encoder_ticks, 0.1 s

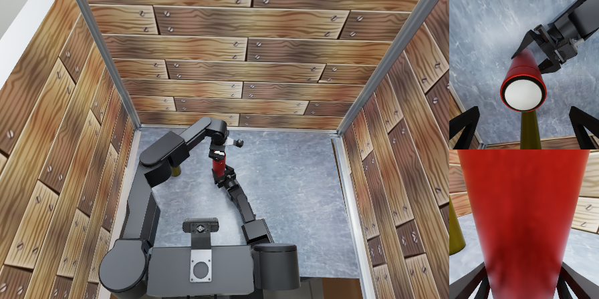R joints -15 2 16 -60 -2 15 -16, 536 -51 88, 88 48 -1, 48 -88 0, 66. L joints 80 3 -84 40 72 -58 -83, 533 -55 265, 0 0 -100, -98 21 0, 100. Camera -93 -45 1311, 52 -3 -86, -3 -100 1
1876,2073,2230,1361,2021,2216,1869,66,2954,2083,1092,2506,2869,1383,1108,100

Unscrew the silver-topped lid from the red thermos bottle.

1876,2073,2230,1361,2021,2216,1870,24,2947,2084,1091,2498,2848,1381,1125,99
